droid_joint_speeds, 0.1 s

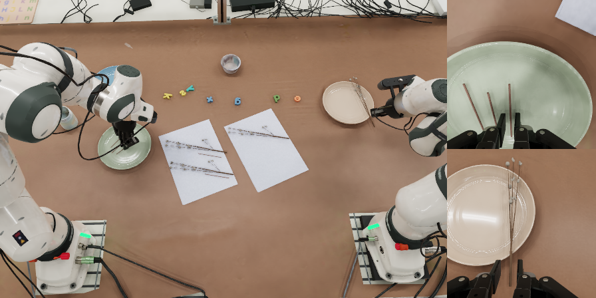R joints 9 5 -32 -162 -63 196 34, 416 -560 80, 39 6 -92, 15 -99 0, 25. L joints -48 17 20 -143 3 140 18, 349 381 24, -22 25 -94, -74 -67 0, 16. Camera -238 22 1154, 44 -1 -90, -3 -100 -1

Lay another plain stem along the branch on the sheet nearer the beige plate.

[0.00, 0.00, 0.00, 0.00, 0.00, 0.00, 0.00, 0.72, 0.00, 0.00, 0.00, 0.00, 0.00, 0.00, 0.00, 0.83]
